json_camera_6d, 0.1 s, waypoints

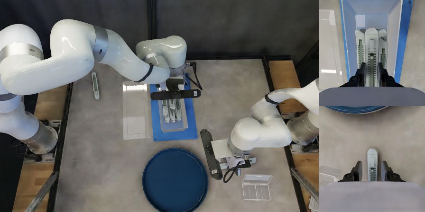R 269 219 927, 5 53 84, -17 -83 53, 36. L 48 -60 997, 0 43 90, 100 -8 4, 22. Camera 978, -1 -43 -90
{"right": {"position": [0.269, 0.219, 0.927], "rotation": [-0.985, 0.169, -0.044, -0.166, -0.829, 0.534], "gripper": 0.036}, "left": {"position": [0.048, -0.060, 0.997], "rotation": [-0.090, -0.899, 0.429, 0.996, -0.082, 0.036], "gripper": 0.022}}

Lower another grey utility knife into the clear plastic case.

{"right": {"position": [0.272, 0.222, 0.934], "rotation": [-0.984, 0.177, -0.021, -0.161, -0.830, 0.533], "gripper": 0.036}, "left": {"position": [0.048, -0.061, 0.997], "rotation": [-0.090, -0.899, 0.429, 0.996, -0.083, 0.035], "gripper": 0.000}}
